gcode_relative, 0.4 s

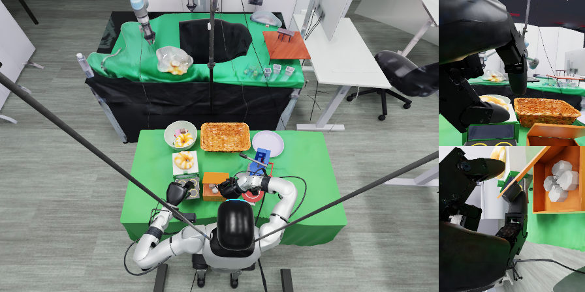R 288 19 184, 76 44 -48, -64 37 -67, 31, tips -3 68 125, 1 106 125, -40 49 63. L 225 181 242, 50 -41 -76, -59 49 -65, 25, tips -13 -70 123, -12 -105 122, -51 -47 58. Camera -164 47 1265, 53 1 -85, 3 -100 1

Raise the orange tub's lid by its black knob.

T1 G91 G1 X51.2 Y-0.5 Z26.6 A10.7 B2.8 C1.0 S28.6
T2 G91 G1 X0.0 Y0.0 Z0.0 A0.0 B0.0 C0.0 S30.4
